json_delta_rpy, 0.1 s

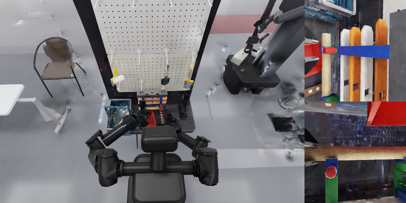R 602 -85 127, 95 30 -1, 1 0 100, 24. L 519 97 231, 77 3 -64, 4 -100 0, 23. Camera -156 18 1342, 57 1 -82, 0 -100 -1

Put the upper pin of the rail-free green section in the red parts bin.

{"right": {"grip": 0.00}, "left": {"position": {"x": 7.2, "y": 0.8, "z": -0.5}, "rotation": {"roll": 0.0, "pitch": -0.4, "yaw": 0.0}, "grip": 0.22}}
